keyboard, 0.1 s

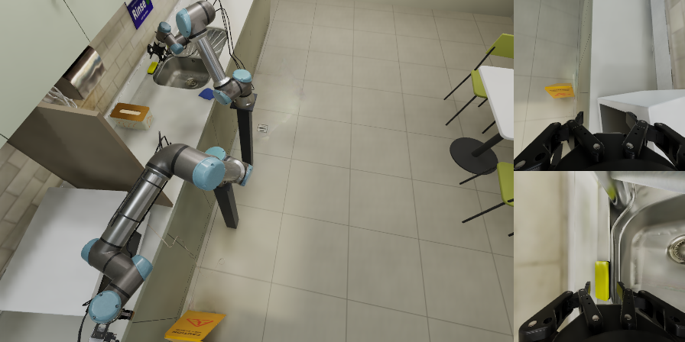R -751 1211 1614, -52 85 10, 83 53 -16, 58. L -531 1053 -12, -39 92 -6, -91 -37 17, 88. Camera 1293, 0 87 49, 100 0 0

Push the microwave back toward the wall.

R> x1 L> a1 r5 w3 i1 j1
